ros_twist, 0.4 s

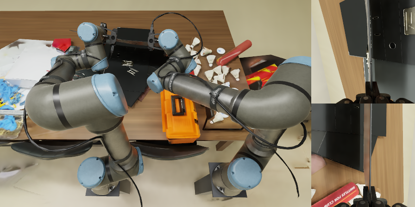R 654 -10 280, 70 -2 -71, 71 -8 70, 4. L 704 331 283, 70 2 -71, -70 20 -69, 4. Camera -108 41 993, 48 1 -88, 1 -100 -1

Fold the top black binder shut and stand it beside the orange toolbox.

right_twist: {linear: {x: -0.101, y: 0.072, z: 0.060}, angular: {x: 0.04, y: 0.34, z: 0.03}}
right_gripper: {position: 0.000}
left_twist: {linear: {x: -0.065, y: 0.053, z: 0.090}, angular: {x: 0.50, y: 0.29, z: -0.53}}
left_gripper: {position: 0.000}
